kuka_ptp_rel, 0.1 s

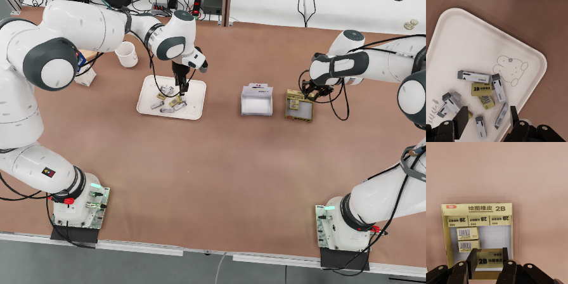R joints 15 12 -4 -134 7 145 14, 497 -408 85, -3 2 -100, -10 -99 -1, 38. L joints -21 26 -17 -109 9 122 22, 463 181 112, -17 11 -98, -89 -44 10, 58. Camera -210 -8 1085, 41 2 -91, 9 -100 2

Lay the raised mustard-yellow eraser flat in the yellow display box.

R: PTP_REL {A1 -0.01, A2 0.11, A3 -0.02, A4 0.19, A5 0.18, A6 -0.27, A7 0.01}
R: GRIP(0.0)
L: PTP_REL {A1 -0.69, A2 0.43, A3 0.28, A4 0.32, A5 0.99, A6 -0.69, A7 -0.71}
L: GRIP(58.3)
